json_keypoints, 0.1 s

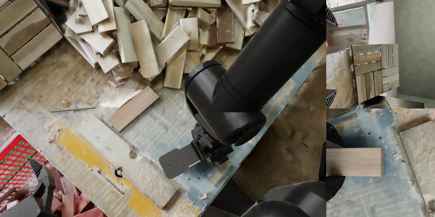R 220 -133 43, 0 0 -100, 97 -24 0, 47. L 473 221 175, 95 -17 -25, -17 -99 0, 94. Camera 221 12 825, 18 -17 -97, -69 -73 0
{"right": {"points": [219.5, -132.5, 162.9, 187.2, -125.0, 42.8, 252.4, -140.8, 43.0]}, "left": {"points": [358.9, 240.4, 205.6, 463.6, 164.3, 175.5, 483.0, 277.0, 175.1]}}

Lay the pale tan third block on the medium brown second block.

{"right": {"points": [220.6, -132.6, 158.2, 207.2, -129.6, 38.1, 235.0, -136.4, 38.2]}}
